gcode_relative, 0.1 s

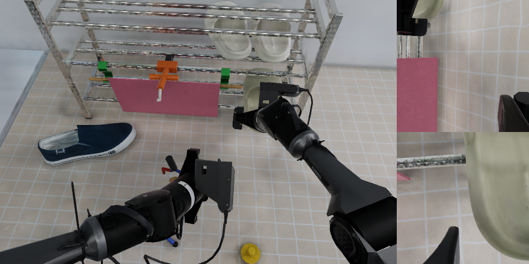R 519 -114 116, 57 -2 -82, -4 -100 -1, 99. L 309 23 178, 66 -28 -69, -72 -1 -69, 15. Camera 10 11 764, 58 5 -81, 8 -100 0

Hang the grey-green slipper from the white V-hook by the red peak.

T1 G91 G1 X2.0 Y-0.1 Z-3.0 A0.0 B0.0 C0.0 S99.6
T2 G91 G1 X0.0 Y0.0 Z0.0 A0.0 B0.0 C0.0 S0.0
